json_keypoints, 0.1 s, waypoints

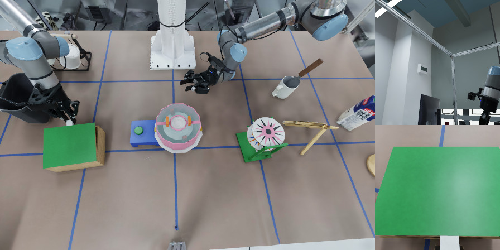R 492 -441 118, 36 3 -93, 10 -99 0, 23. L 386 46 199, 52 -77 37, -83 -56 2, 36. Camera 852 -1 823, -41 6 -91, 6 100 4
{"right": {"points": [449.0, -445.4, 229.5, 489.8, -419.8, 117.5, 494.3, -462.7, 117.7]}, "left": {"points": [323.8, 138.4, 154.8, 363.1, 30.7, 199.9, 409.3, 61.5, 199.0]}}

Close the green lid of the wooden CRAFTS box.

{"right": {"points": [445.9, -446.1, 213.2, 490.0, -431.5, 102.2, 491.9, -451.4, 102.1]}, "left": {"points": [324.0, 139.0, 156.3, 363.0, 30.6, 200.2, 409.5, 61.6, 199.8]}}
